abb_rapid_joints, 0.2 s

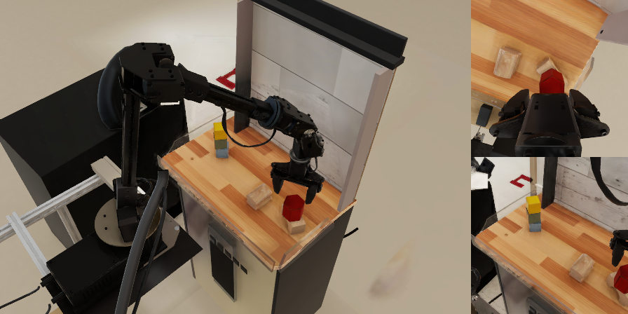R joints -26 12 21 1 58 -51, 273 -143 102, -2 0 -100, 40 -92 -1, 56. Camera -154 -444 728, 47 51 -72, 73 -68 -1
MoveAbsJ [-25.7,12.5,21.2,1.3,57.7,-50.9], vmax, fine, tool0;
g_MoveTo 55.7;

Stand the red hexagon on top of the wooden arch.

MoveAbsJ [-25.8,10.2,19.8,0.8,60.2,-50.7], vmax, fine, tool0;
g_MoveTo 56.0;
